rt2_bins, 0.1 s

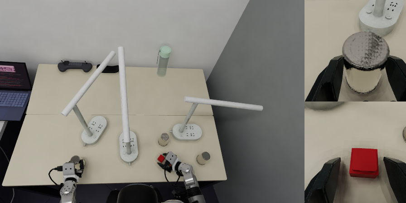R 252 -149 15, 51 67 -54, 79 -61 -1, 53. L 247 283 70, 90 1 -44, 2 -100 0, 49. Camera 4 0 1023, 52 -10 -85, -7 -99 8

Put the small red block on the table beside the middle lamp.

0 128 128 132 128 127 126 87 127 123 129 127 128 122 141
